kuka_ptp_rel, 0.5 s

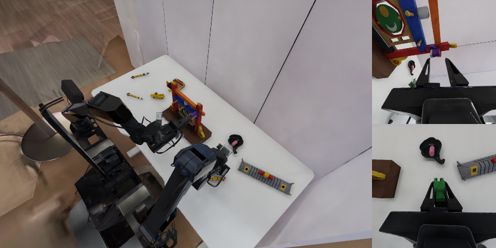R joints 5 126 -25 -64 3 3, 411 -290 53, 79 10 -60, 9 -100 -5, 22. L joints -67 143 -83 -61 69 -80, 358 -99 213, 100 1 -1, 1 -16 99, 39. Camera 30 -471 900, 37 43 -82, 76 -65 0

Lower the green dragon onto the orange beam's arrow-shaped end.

R: PTP_REL {A1 0.31, A2 -15.28, A3 -14.13, A4 40.93, A5 4.44, A6 14.36}
R: GRIP(0.0)
L: PTP_REL {A1 0.34, A2 -1.92, A3 0.88, A4 4.29, A5 -2.45, A6 16.53}
L: GRIP(39.4)
